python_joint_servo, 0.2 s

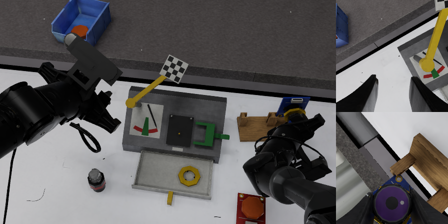R joints 22 122 -65 68 -45 85, 511 -248 81, 83 -37 -42, -13 60 -79, 34. L joints -27 88 -68 25 29 -13, 408 153 239, 75 -11 -65, -40 -85 -33, 33. Camera 18 -46 758, 57 10 -81, 18 -98 0
right.servo_j([0.380, 2.132, -1.127, 1.191, -0.784, 1.480])
right.gripper.move(0.034)
left.servo_j([-0.470, 1.540, -1.190, 0.444, 0.508, -0.235])
left.gripper.move(0.033)

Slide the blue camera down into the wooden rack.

right.servo_j([0.381, 2.149, -1.131, 1.178, -0.793, 1.492])
right.gripper.move(0.000)
left.gripper.move(0.034)
